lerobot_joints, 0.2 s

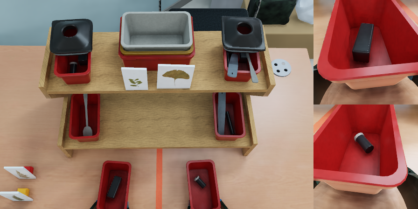R joints -20 13 -24 47 17 -4 53, 177 -146 30, 95 17 -26, 18 -98 0, 76. L joints 22 -14 26 50 -18 7 -51, 174 135 27, 94 -18 -28, -19 -98 -1, 74. Camera 25 -3 1019, 45 0 -90, 0 -100 0
{"right_j1.pos": -19.6, "right_j2.pos": 13.3, "right_j3.pos": -24.2, "right_j4.pos": 47.3, "right_j5.pos": 17.2, "right_j6.pos": -3.6, "right_j7.pos": 53.3, "right_grip.pos": 82, "left_j1.pos": 22.1, "left_j2.pos": -14.3, "left_j3.pos": 25.9, "left_j4.pos": 50.4, "left_j5.pos": -17.9, "left_j6.pos": 6.7, "left_j7.pos": -51.1, "left_grip.pos": 81}

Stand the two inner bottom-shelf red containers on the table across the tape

{"right_j1.pos": -20.1, "right_j2.pos": 13.5, "right_j3.pos": -24.3, "right_j4.pos": 48.5, "right_j5.pos": 17.4, "right_j6.pos": -3.4, "right_j7.pos": 52.0, "right_grip.pos": 54, "left_j1.pos": 22.3, "left_j2.pos": -14.2, "left_j3.pos": 26.1, "left_j4.pos": 51.1, "left_j5.pos": -17.9, "left_j6.pos": 6.4, "left_j7.pos": -50.3, "left_grip.pos": 54}
